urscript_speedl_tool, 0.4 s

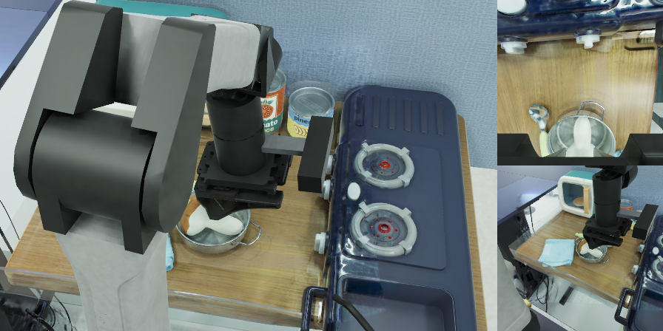R -40 598 502, 11 99 2, -23 5 -97, 35. Camera 658, 0 73 69, 100 0 0

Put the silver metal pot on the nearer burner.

speedl(in_tool([-0.001, -0.044, -0.009, -0.36, 0.22, 0.19]), a=5)
rq_move(132)
